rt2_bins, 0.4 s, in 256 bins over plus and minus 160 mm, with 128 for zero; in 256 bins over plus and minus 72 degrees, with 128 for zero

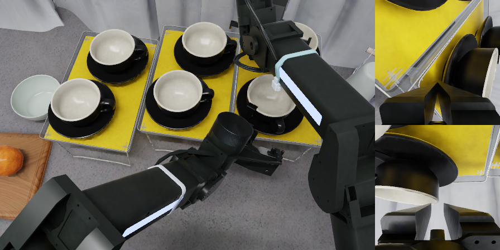R 651 -213 213, 69 -43 -58, 46 88 -10, 19. L 429 -135 149, 63 -51 -59, 45 -38 81, 0. Camera 149 -9 752, 43 1 -90, -2 -100 -2

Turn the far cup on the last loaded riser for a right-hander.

0 131 127 118 128 128 128 255 128 128 128 128 128 128 255
